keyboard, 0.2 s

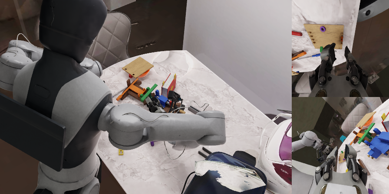R 15 1210 1146, -50 -5 86, 53 77 35, 22. L -259 1309 1158, -4 100 -8, -84 -8 -53, 26. Camera 1398, 0 72 69, 100 0 0

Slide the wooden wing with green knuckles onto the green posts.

L> a1 f9 s1 i2 e1 j1 x1
